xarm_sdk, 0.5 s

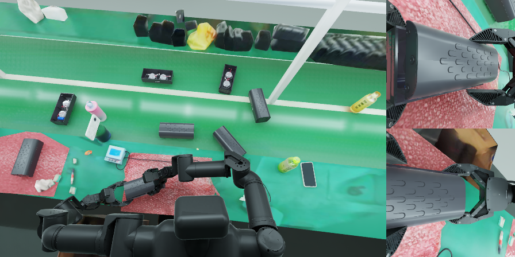R 239 294 74, -24 65 -72, 93 37 3, 92. L 199 379 26, 31 -76 -57, -93 -38 0, 92. Camera 79 12 1280, 39 2 -92, 5 -100 0
right.set_servo_cartesian([239.0, 293.5, 73.8, 177.6, -43.9, 113.4])
right.set_gripper_position(723)
left.set_servo_cartesian([199.3, 379.1, 26.2, -179.6, -55.0, -68.3])
left.set_gripper_position(721)

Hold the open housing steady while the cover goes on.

right.set_servo_cartesian([236.8, 293.9, 70.4, 177.8, -44.0, 113.6])
right.set_gripper_position(846)
left.set_servo_cartesian([199.6, 379.0, 26.0, -179.6, -54.9, -68.2])
left.set_gripper_position(527)
